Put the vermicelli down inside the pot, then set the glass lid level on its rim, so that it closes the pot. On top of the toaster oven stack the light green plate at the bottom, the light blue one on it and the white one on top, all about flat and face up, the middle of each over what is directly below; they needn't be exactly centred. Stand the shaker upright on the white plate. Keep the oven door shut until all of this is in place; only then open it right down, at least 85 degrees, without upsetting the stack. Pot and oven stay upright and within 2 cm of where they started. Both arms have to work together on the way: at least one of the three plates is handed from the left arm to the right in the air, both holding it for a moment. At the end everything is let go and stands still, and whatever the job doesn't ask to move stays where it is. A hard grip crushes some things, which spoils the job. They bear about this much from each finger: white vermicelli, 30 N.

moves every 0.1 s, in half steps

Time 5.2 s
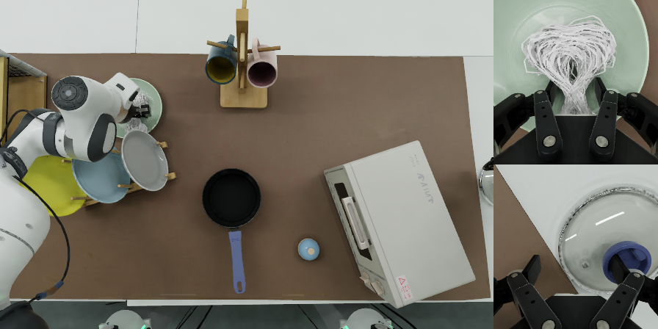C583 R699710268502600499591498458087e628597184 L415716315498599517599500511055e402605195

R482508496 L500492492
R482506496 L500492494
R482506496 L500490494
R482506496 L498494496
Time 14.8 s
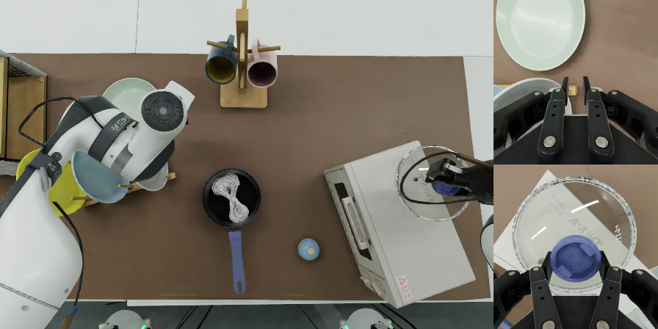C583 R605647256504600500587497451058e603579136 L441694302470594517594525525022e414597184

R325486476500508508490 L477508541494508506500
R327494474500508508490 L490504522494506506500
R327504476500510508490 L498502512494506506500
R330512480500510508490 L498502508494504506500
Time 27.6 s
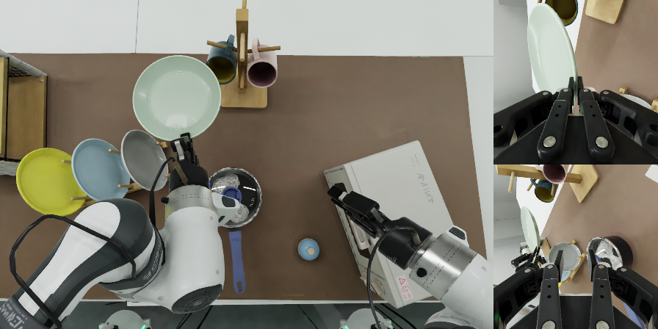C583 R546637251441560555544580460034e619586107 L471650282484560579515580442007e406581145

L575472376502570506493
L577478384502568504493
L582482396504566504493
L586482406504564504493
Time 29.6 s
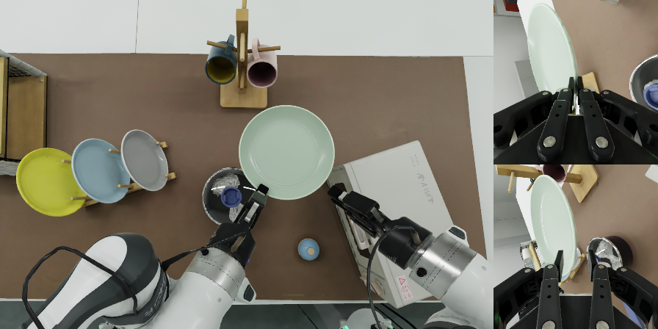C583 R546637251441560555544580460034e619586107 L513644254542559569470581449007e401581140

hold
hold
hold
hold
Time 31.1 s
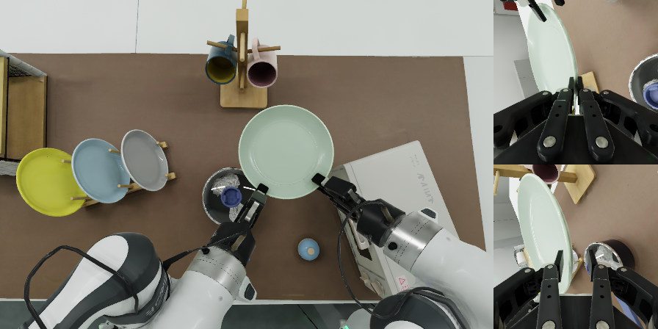C583 R540645258442562553545578457034e615582119 L512644254541559570470581449007e401581140

R492498508506500500500
R494496504506500500500
R496496502506500500500
R496498502506500500500
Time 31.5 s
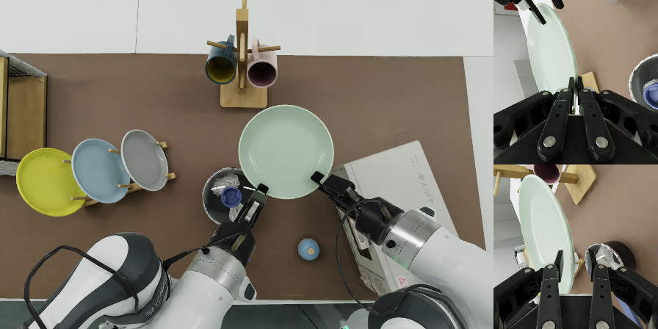C583 R540645259442562554545579458034e615581120 L512644254541559570470581449007e401581140

R496500500
R498500498504500500466
R502502498502500500466
R504504496500500500466
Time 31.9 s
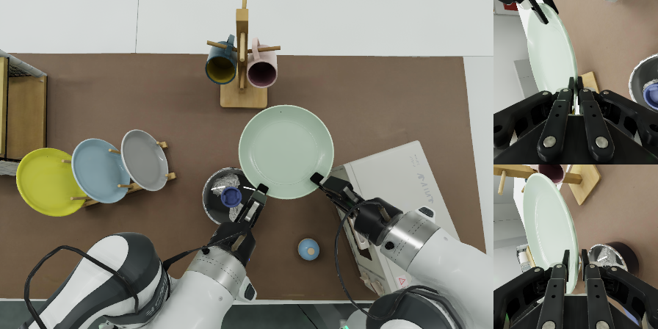C583 R539644259442560555545580460012e616581120 L513644254541559570470581449007e401581140

R504506496500500500482
R504504496500500500493
R504504496500500500493
R504504496500500498493
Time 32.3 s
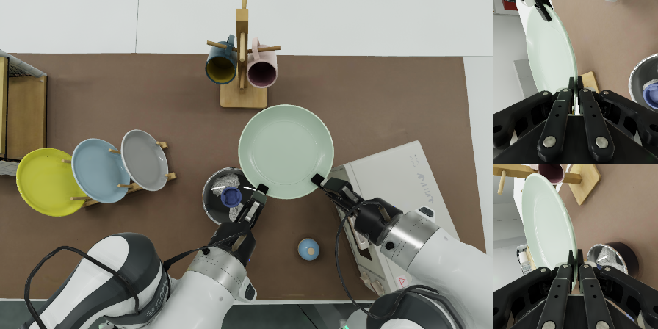C583 R539644259442560555545580460007e616581120 L513644254541559570470581449007e401581140

R504504496
R504504496
R504504496
R504504496 L498498500500500498525
R504504496 L498498500500500498525
R504504496 L492490490500500498525
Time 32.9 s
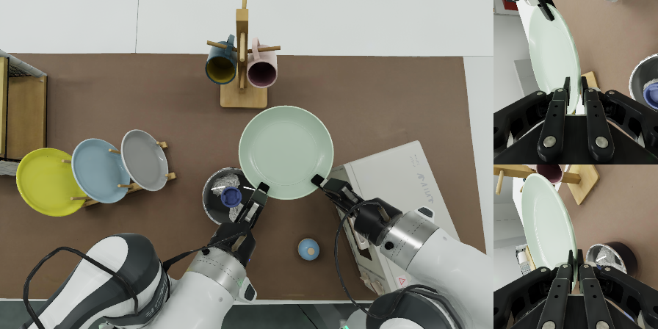C583 R539646259442561554545579459007e616581120 L512643254541559570470581449023e401581139

L488486482500500500515
R516488498502496500493 L469480467500498500500
R528488495500492500493 L451474451498496500500
R570490482500486502493 L417482458496484500500
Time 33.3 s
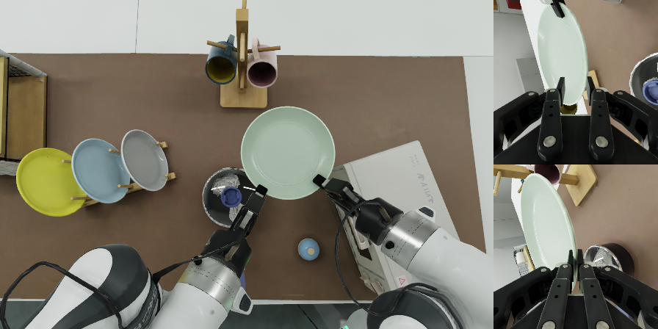C583 R542647259442561554546579460007e617582120 L509639251541558571473582449032e397581135

R605492468498478504493 L389494466492472498500
R637494449500472504493 L370512489488456496500
R653496435500470506493 L362526505486442490500
R652498423500472506493 L368534515484434486500
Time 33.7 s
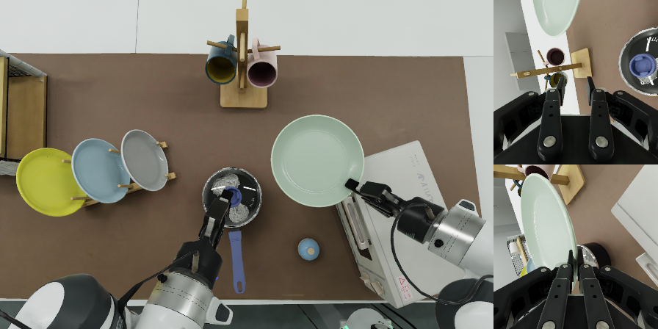C583 R562649256436562546551578465007e622584114 L491638250526561575486579440032e390582125

R648500419500472506493 L380536519484430486500
R644504421500474506493 L392534518486430486500
R642506423502474506493 L400530518486428486500
R642508427502478504493 L406524520486428486500
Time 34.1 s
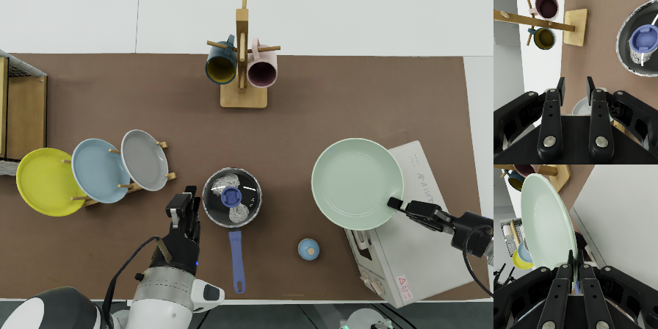C583 R585652245430561537554579471007e626588105 L474642252502567575513574434032e390583120

R642506429502478504493 L412518522488428486500
R642502431500480504493 L419514526488428486500
R645500435500482504493 L423516528488428486500
R639498439500486504493 L427520534488428486500
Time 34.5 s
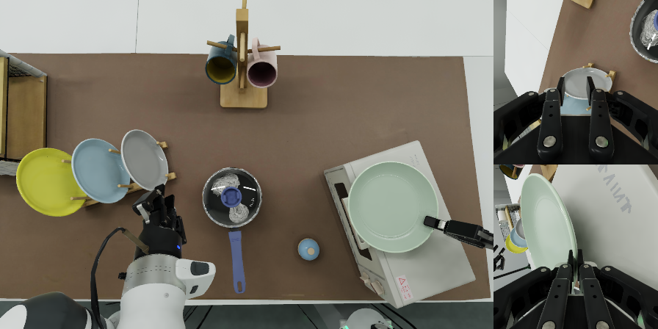C583 R607655235426560531556580477007e627591101 L459643252480572567541568439032e393583119

R631500445500488502493 L433526540486428486500
R601500460498492500493 L437530543486426486500
R575500472498494500493 L439532547484426486500
R546498487496496498493 L439534547484426486500
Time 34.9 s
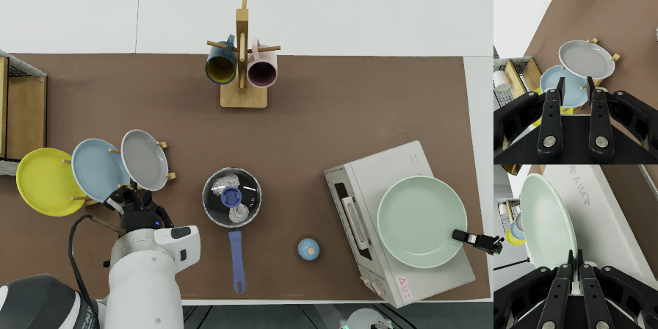C583 R621656229425558530555581480007e629592100 L445645254464578551565560454032e397582124

R528498493494496498493 L439534549484426486500
R518498498494496498493 L435534549486426486500
R516498498496496498493 L431532550486426488500
R516498498 L425534552486426488500
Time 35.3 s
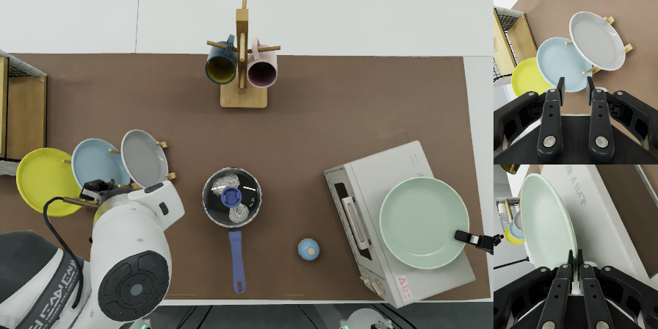C583 R622656228425559529556581480007e629591101 L433648256454584529581553476032e402581133

R514496498 L419534552486424488500
R514496498 L411536556486424488500
R512498500 L403538558486424488500
R506500500 L395540560486428488500
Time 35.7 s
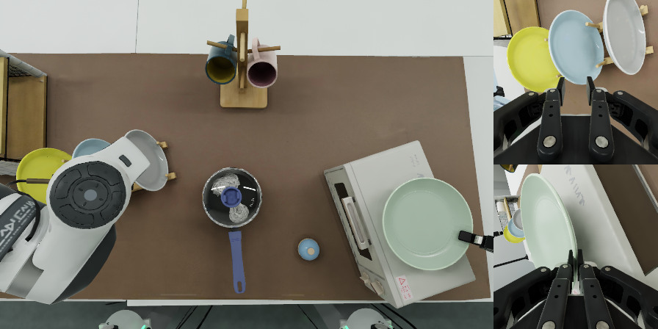C583 R623656228425560527556580480007e628590102 L418650259453588506588547503032e404581144

L387542561486432490500
L407540556490448494500
L429534550492462496500
L465528539496476500500
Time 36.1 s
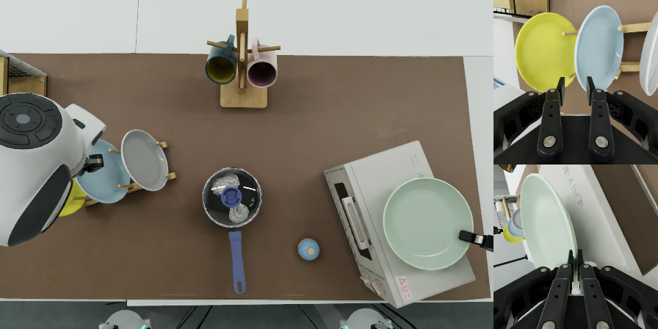C583 R624656228425560527556580480007e628590103 L404653263458590490588543521032e404582153

L487522530498484502500
L499518526500488502500
L499518524500490502500
L499518524500492502500
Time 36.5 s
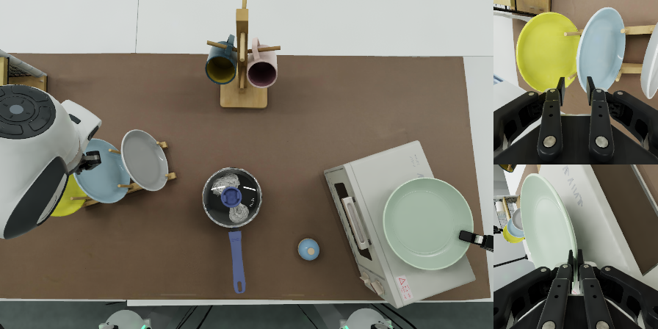C583 R624656228425560527556580480007e628590103 L403653263459590489587543523032e404583155

L499520524500492502500
L498520522500494502500
L496516520
L496510514
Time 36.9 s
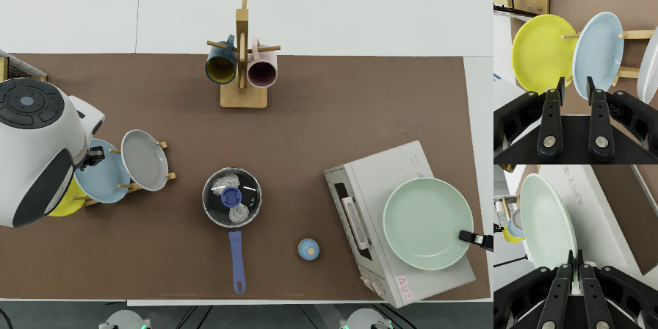C583 R624656228425560527556580480007e628590103 L403656266458590487586543525032e404584158

L494502508
L494496502
L494492496
L496494494
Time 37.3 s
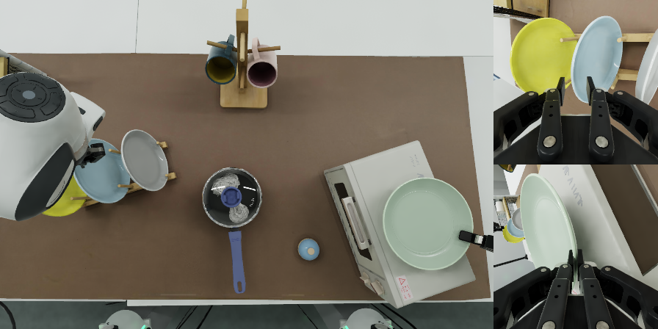C583 R624656228425560527556580480007e628590103 L403656267459590487586543526032e405584160

L496494494
L496496494
L496496494
L496496494
L496496494
L496496494
L496498494
L496500494
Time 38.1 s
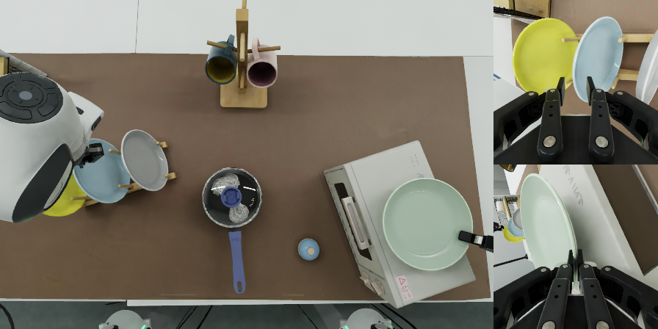C583 R623656228424560527556580480007e628590103 L403655267458590488586543526032e404584159

L498502494
L498504496
hold
hold
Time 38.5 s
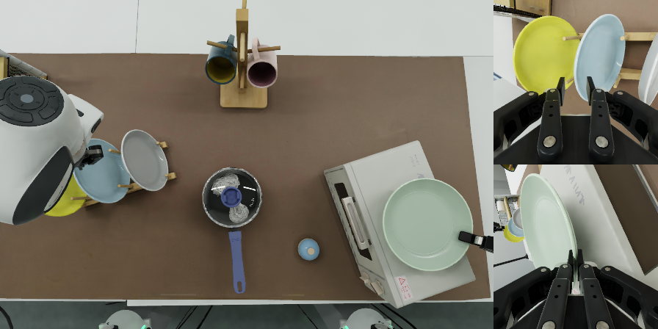C583 R623656228424559527556580480007e628590102 L402656266458590487586544526032e404584158

hold
L502500504
L502500504
L502500504
L502500504
L502500504
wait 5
R500510500496502498493 L494512498
R498522500494504498493 L488526496
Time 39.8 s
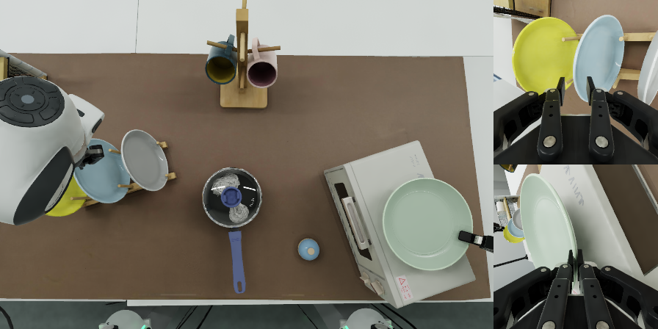C583 R623656228425560527556580480007e628590102 L403656266458590488586544525032e404584158

R498534500494504498493 L480544494
R498544498494502496493 L472556491
R500546498494502498493 L470554489
R502544500 L472548487
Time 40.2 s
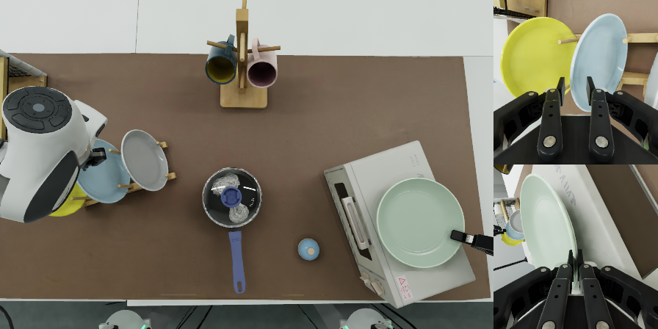C583 R622660228425560528556580477007e628590102 L400664266458590488586544524032e404584158

R506536500 L478532488
R510530502 L484520490
R512522502 L488508492
R512518502 L492502494
